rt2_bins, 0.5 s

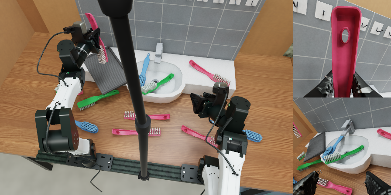R 234 -174 283, 79 53 -30, 41 -82 -40, 57. L 438 265 371, 96 -26 10, -28 -93 24, 26. Camera -210 -34 981, 51 7 -86, 13 -99 0

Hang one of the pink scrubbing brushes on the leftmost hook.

0 135 87 123 94 112 70 106 168 171 126 155 112 175 199
